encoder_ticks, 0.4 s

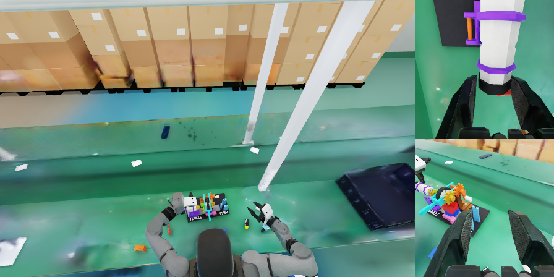R joints -49 -116 96 -23 90 -45 27, 259 -218 229, 79 56 -25, 58 -82 -1, 40. L joints -86 56 -80 5 -15 52 -71, 309 155 109, 0 -3 -100, -99 -13 0, 36. Camera -47 25 1129, 66 -4 -75, -7 -100 -1
1487,723,3136,1788,3075,1538,2352,40,1068,2682,1135,2105,1873,2635,1243,36

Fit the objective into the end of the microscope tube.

1487,723,3136,1788,3075,1538,2352,40,1088,2668,1143,2124,1867,2622,1266,0
